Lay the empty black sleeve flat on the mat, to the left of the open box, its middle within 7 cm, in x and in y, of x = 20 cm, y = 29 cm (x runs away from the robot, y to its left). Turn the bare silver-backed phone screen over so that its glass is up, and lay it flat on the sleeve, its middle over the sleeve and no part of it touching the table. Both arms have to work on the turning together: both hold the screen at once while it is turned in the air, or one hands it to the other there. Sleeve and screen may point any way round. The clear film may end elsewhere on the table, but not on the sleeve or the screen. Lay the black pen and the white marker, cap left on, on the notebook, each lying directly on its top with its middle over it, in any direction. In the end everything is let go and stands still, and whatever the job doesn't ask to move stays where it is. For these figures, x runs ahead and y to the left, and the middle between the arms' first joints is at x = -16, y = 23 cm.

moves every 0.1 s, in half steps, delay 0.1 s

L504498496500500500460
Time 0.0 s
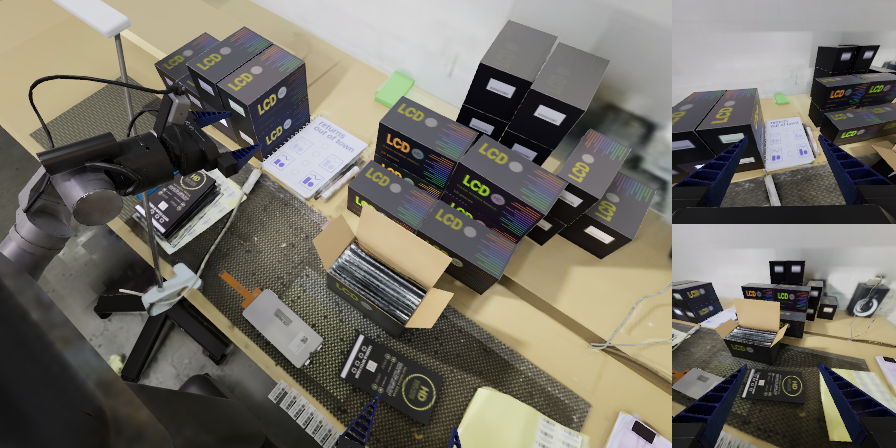C562 R528638255538527589592498461104e465575152 L457634376574522564566499425103e362633285

L510498493500500500460
L513496489500500500460
L511496491500500500460e487496517
L508496495500500500467e481494519
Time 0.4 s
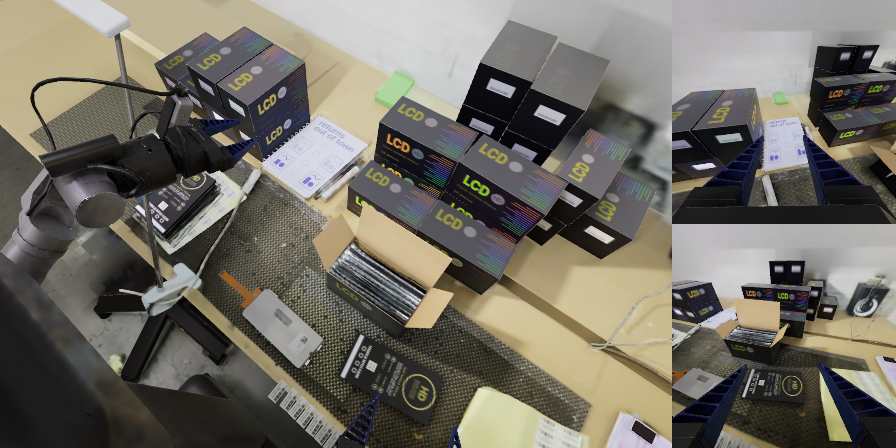C562 R528638255538527589592498461104e465575152 L458634375573523564567498425043e363633285

L504496498502502500482
L502496498502502500495
hold
hold
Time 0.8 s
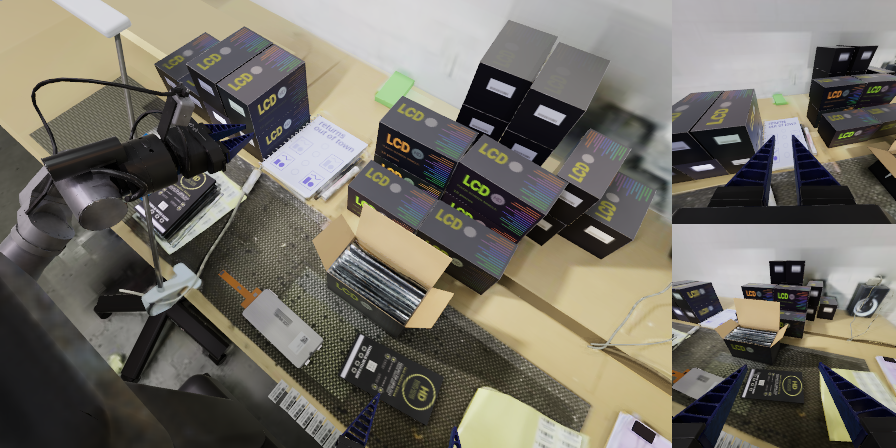C562 R528638255538527589592498461104e465575152 L459634374574522564566499425026e361632287

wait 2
L510506497496502500500e504502504
L533526492488504499500e515506519
L567552483480508499500e531510540
L594576473472514506500e544510559
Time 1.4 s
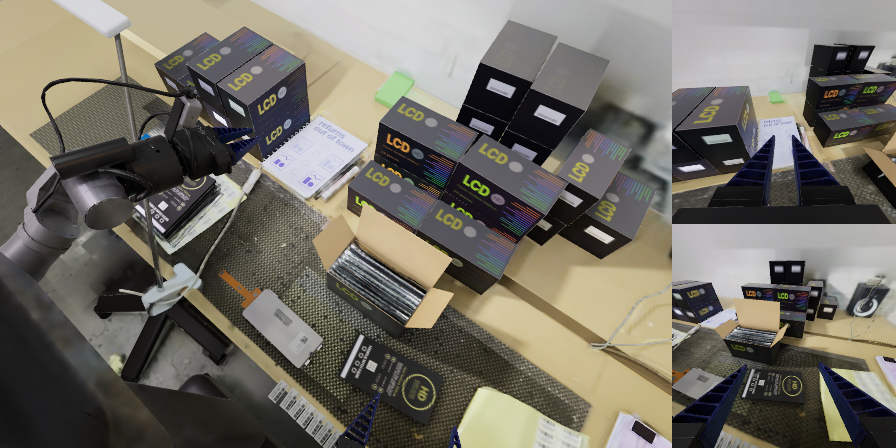C562 R528638255538527589592498461104e465575152 L466639372576527560563492423026e364633292

L609590462467516510500e560508574
L615596457465514515500e568502583
L609602458468512524500e577492591
L592598467474508530500e585482592
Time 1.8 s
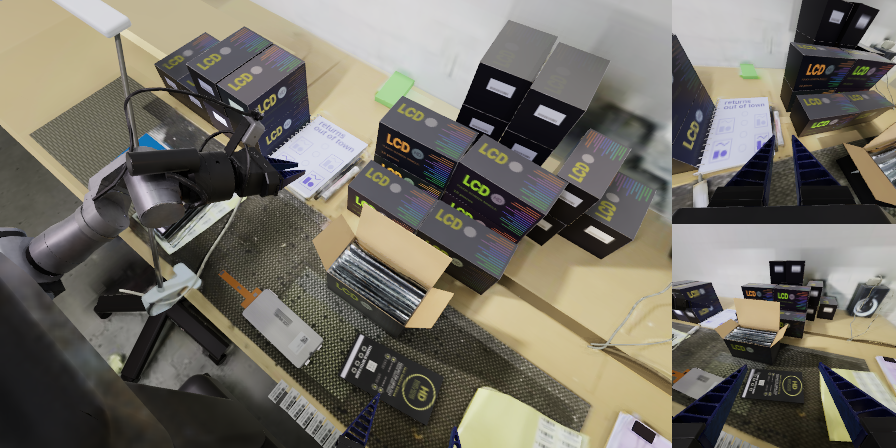C562 R528638255538527589592498461104e465575152 L488658364577548543558478421026e377633306

L569588485482502533500e585472586
L545576509491496537500e582462580
L524558532499490536500e579456570
L508540550504486532500e569454559
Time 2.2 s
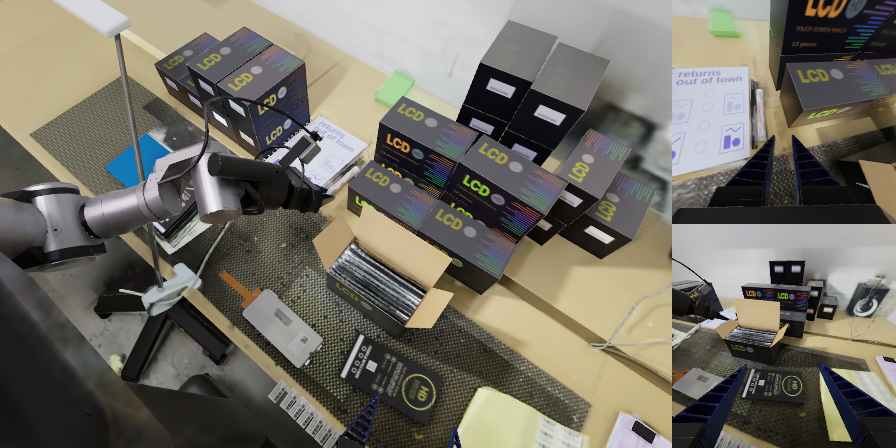C562 R528638255538527589592498461104e465575152 L498674363561569539564485425026e392627322

L496522556508484527500e558458546
L492508553510486521500e543466533
L495500536509490511500e526478520
L495500518504496504500e509490509
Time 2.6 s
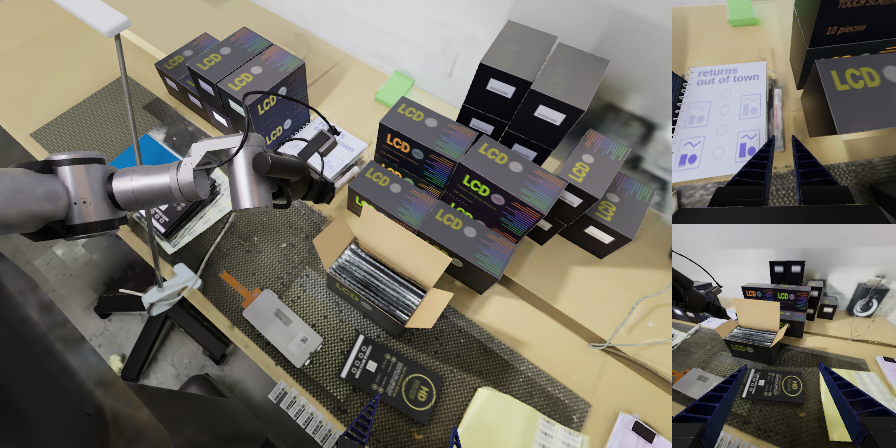C562 R528638255538527589592498461104e465575152 L498676372547574548572499431026e401620329

L496500506
hold
hold
hold
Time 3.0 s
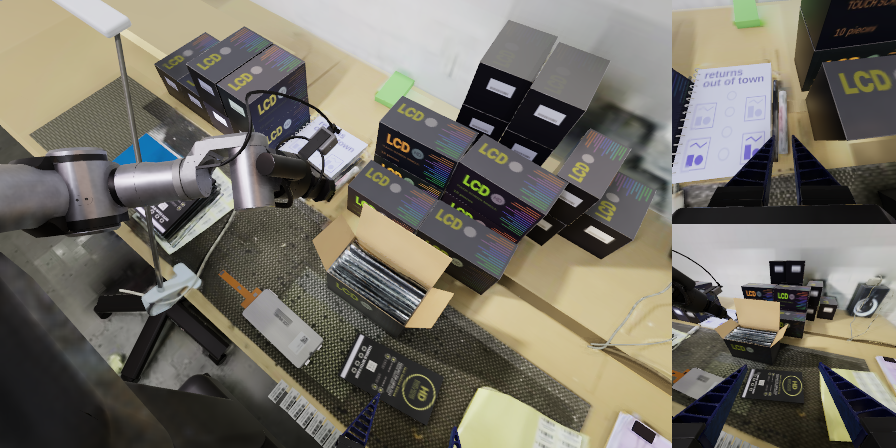C562 R528638255538527589592498461104e465575152 L497676373547574548572499431026e402620330

L504508502
L506518502
L508524499
L508524499
L506522502
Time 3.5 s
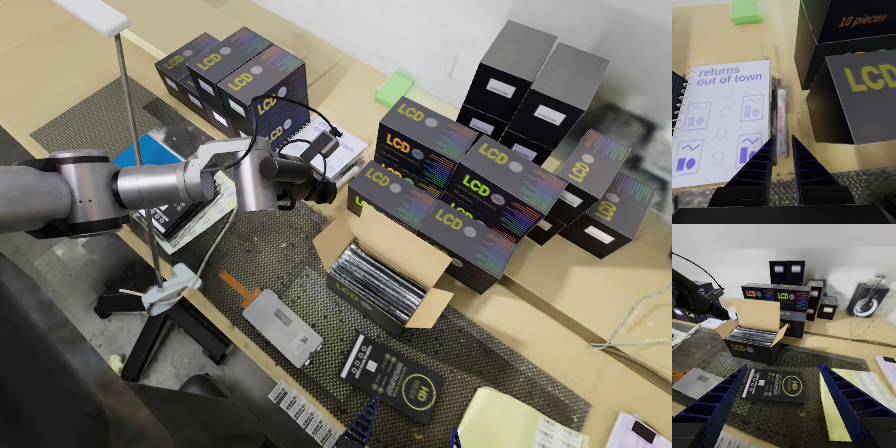C562 R528638255538527589592498461104e465575152 L499681373547574548572499431026e404620329

L504522502
L504522502e510492505
L504522500e511490507
L504520502
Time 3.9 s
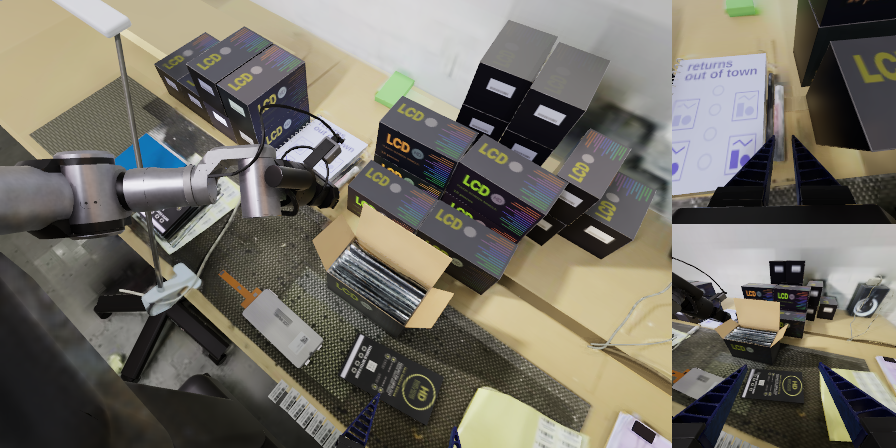C562 R528638255538527589592498461104e465575152 L500684373547574548572499431026e405620329

L504520496
L506510496500498500481
L502504498500498500481
L502500500500500500490
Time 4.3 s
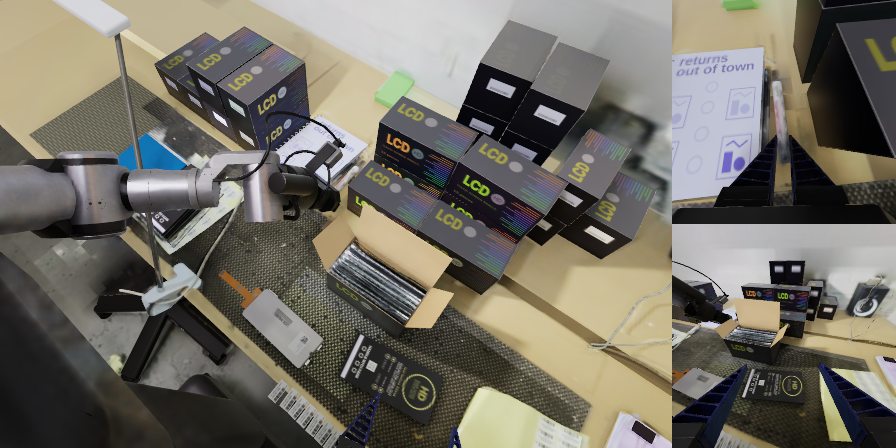C562 R528638255538527589592498461104e465575152 L500687373546574548573499431018e406619329

L500500500500500500490
L500500500500500500490
L500490500
L500480500
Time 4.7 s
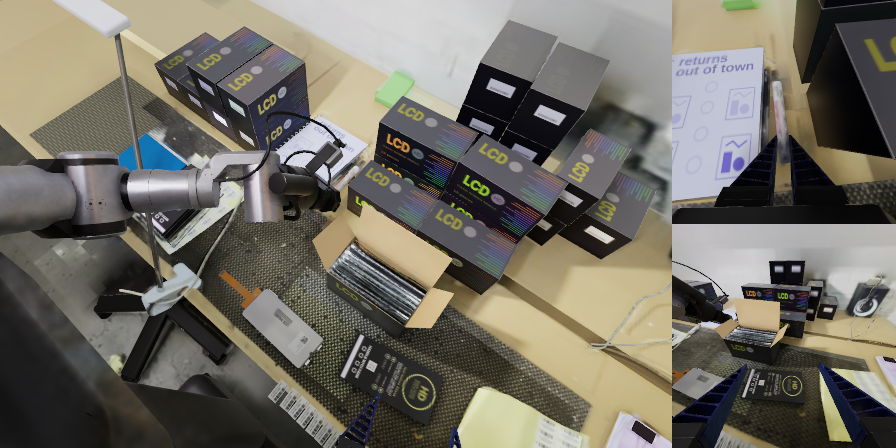C562 R528638255538527589592498461104e465575152 L500687373546575548573499431018e406619329

L502472502
L502472502e497486518
L502472502e497486520
L502472500
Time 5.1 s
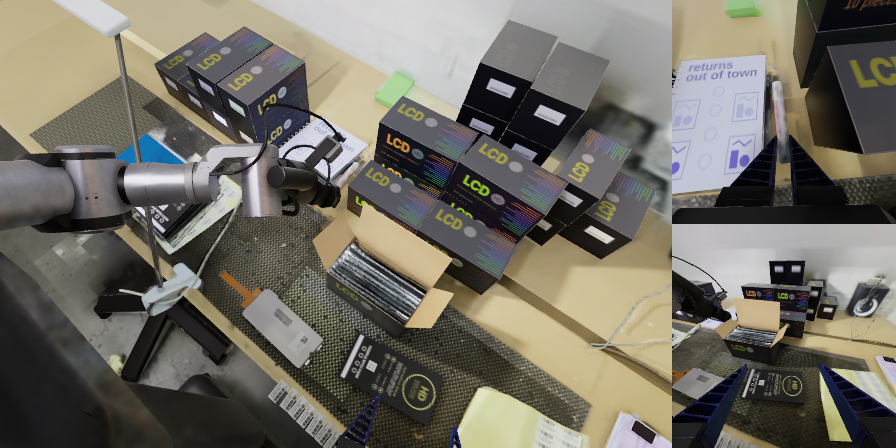C562 R528638255538527589592498461104e465575152 L500682373546575548573499432018e405618331

L502484498
L502494500
hold
hold
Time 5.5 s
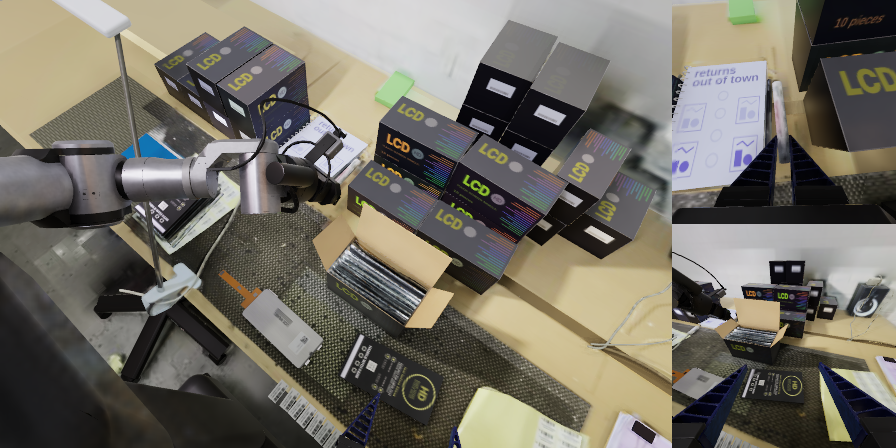C562 R528638255538527589592498461104e465575152 L500680373546574548573499431018e403616333

hold
L478502528e483498509
L430506585498500502490e446494528
L388502633e415488540
L402494616502498500490e426488532
L456494553e465496513
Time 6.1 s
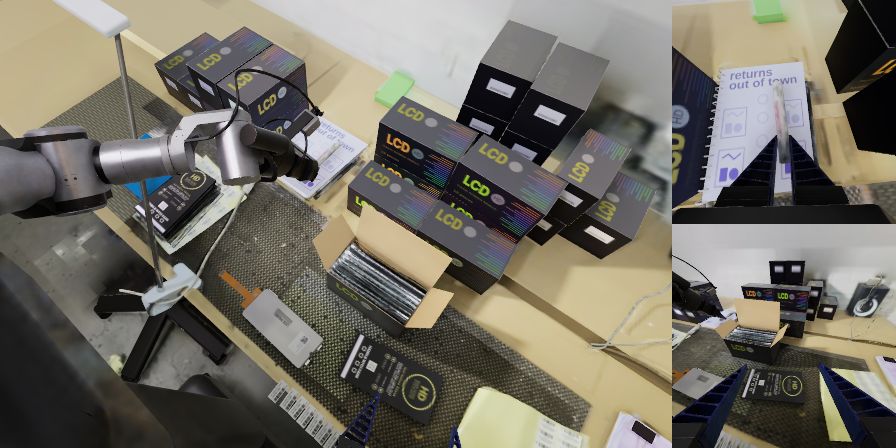C562 R528638255538527589592498461104e465575152 L483680393545575548573500431018e394615338

L494498506
L502500496
L502500496
hold
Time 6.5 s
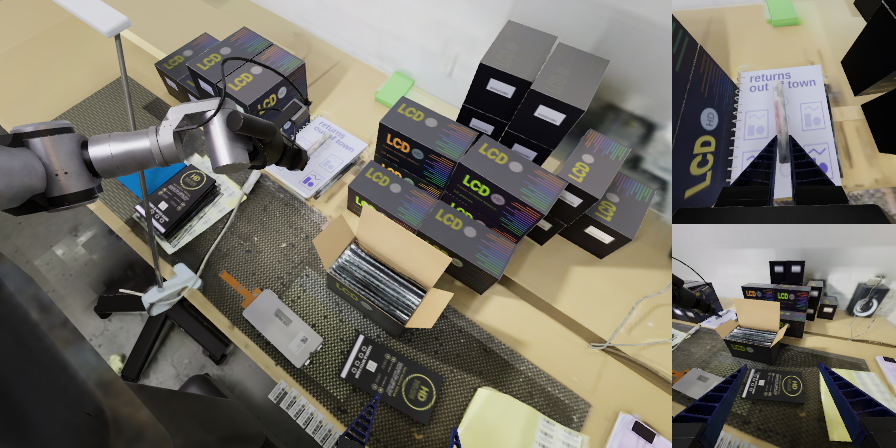C562 R528638255538527589592498461104e465575152 L482679394546575548573500431018e391615339

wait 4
L500506500
L500512500
L498516500
L496518500
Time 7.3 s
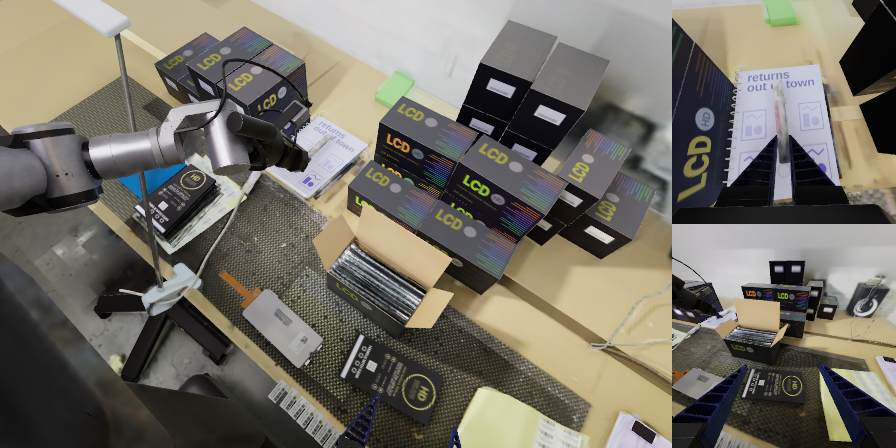C562 R528638255538527589592498461104e465575152 L483681394547575548572499431018e391615338

L498512502502498500514
L498506502500498500509
L498502500500500500506
hold
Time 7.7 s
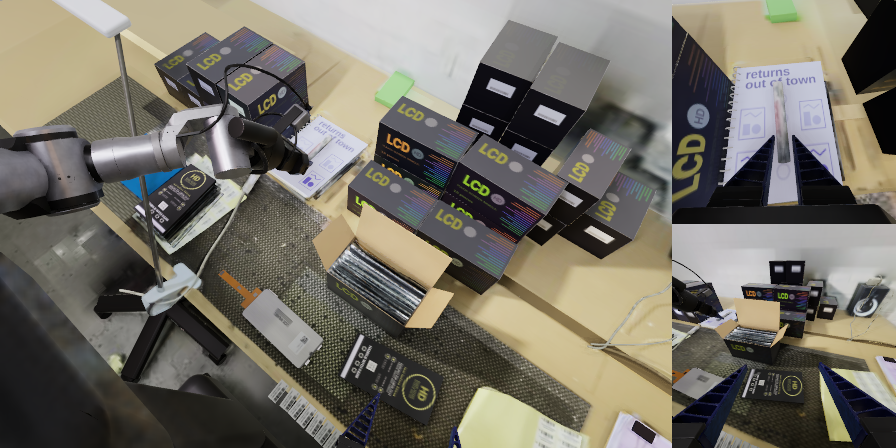C562 R528638255538527589592498461104e465575152 L483682394547574548573499431027e392616338

L496500502
L498500504
L498488502
L498476500
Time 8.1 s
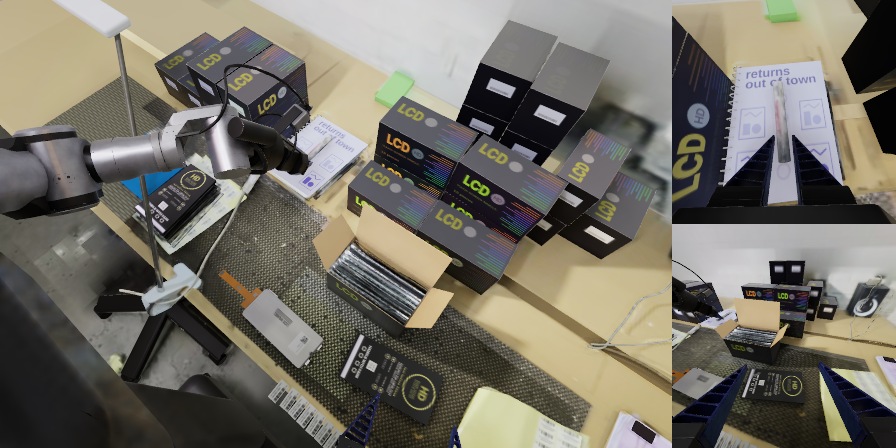C562 R528638255538527589592498461104e465575152 L482682394546574548573499431027e391616338

L504470496
L508472493
L511474489
L513474487
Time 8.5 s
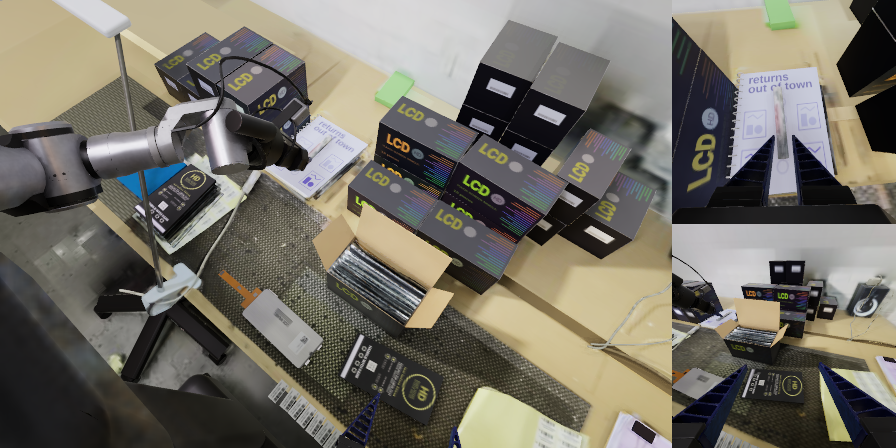C562 R528638255538527589592498461104e465575152 L483676393546574548573500431027e391615339

L509484491
L506494496
hold
hold
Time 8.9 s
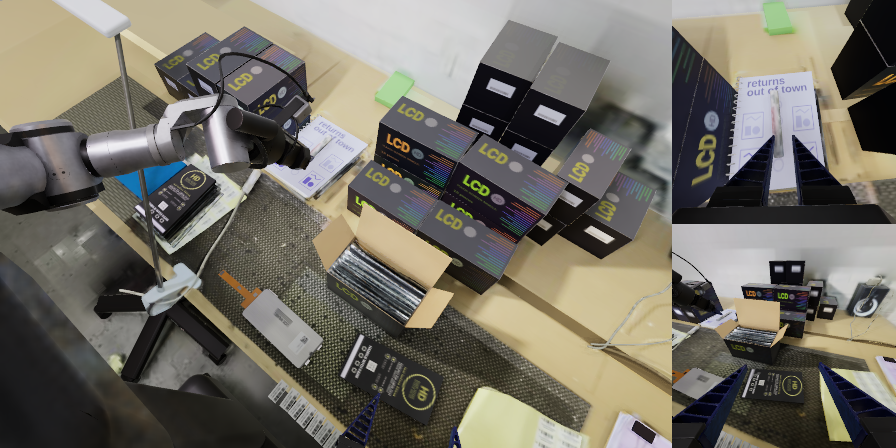C562 R528638255538527589592498461104e465575152 L484674392546574548573499431027e393614339

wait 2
L507506487500500504500e512500497
L523522462505500514500e541500491
L542530439512502523500e573496483
L549522430522502526500e587492478
L546502446528502522500e580488476
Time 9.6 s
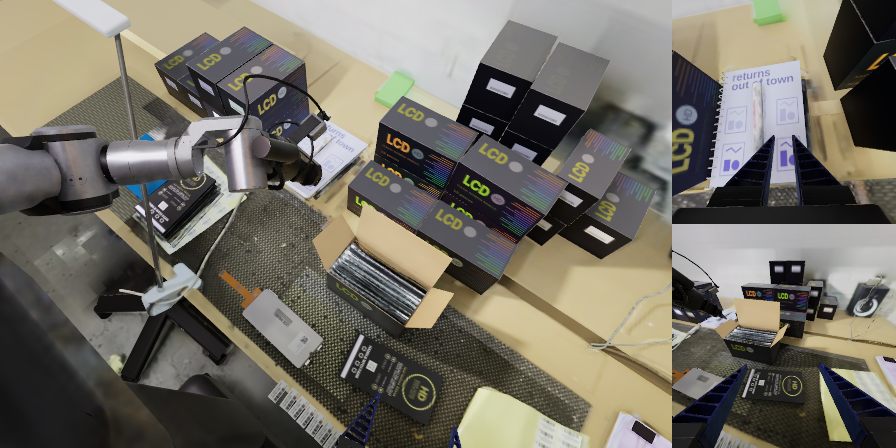C562 R528638255538527589592498461104e465575152 L491679382536575555572515432027e402614336

L532492468521504514500e553490482
L511494491510500505500e520496493
hold
L496502502
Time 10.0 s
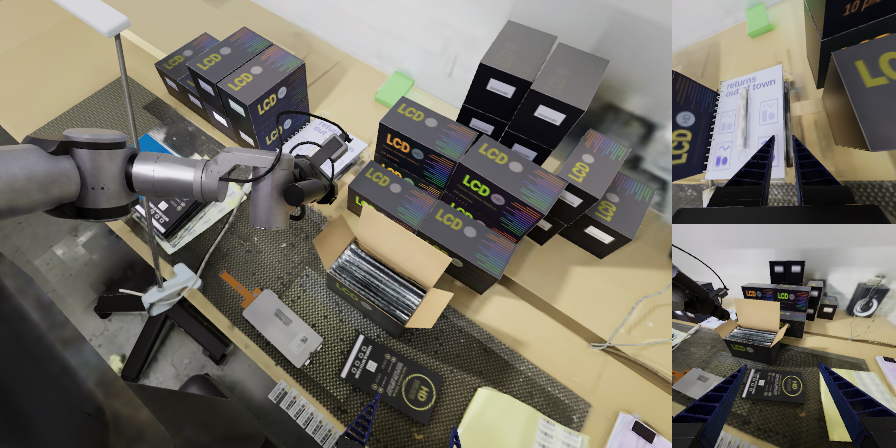C562 R528638255538527589592498461104e465575152 L495678377533572562570525433027e411613333

hold
hold
L504510500500500500492
L512518499500500500491
L516520495500498500495
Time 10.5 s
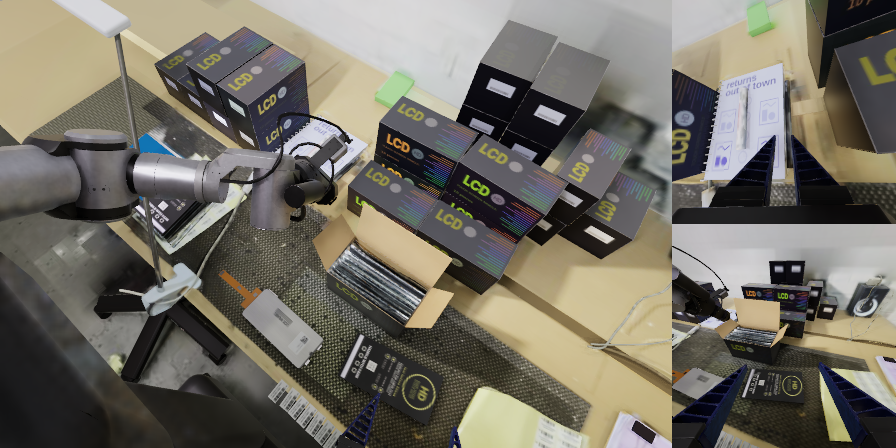C562 R528638255538527589592498461104e465575152 L496680377532572562570525434020e412613332

L514520497
L508524499
L502524502
L498518502
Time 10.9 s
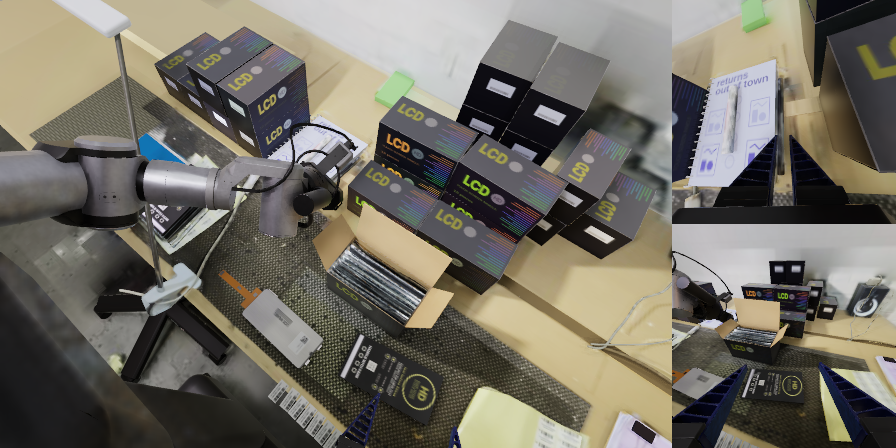C562 R528638255538527589592498461104e465575152 L498684377532572562571526434019e415613330

L496512502e501492508
L496512500e503490508
L498510504
L504508498
